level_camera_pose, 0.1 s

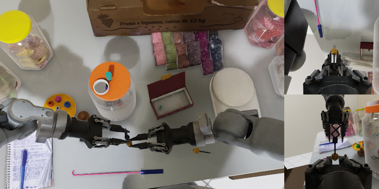R -31 866 142, -97 23 -10, -5 20 98, 17. L -46 823 153, 87 49 -6, -5 21 98, 30. Camera 980, 0 95 33, 100 0 0
R492717286403523490495520598017 L488706288587549494495521598030

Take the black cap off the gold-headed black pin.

R492716286403523490495520598002 L489706288587549493496522598004
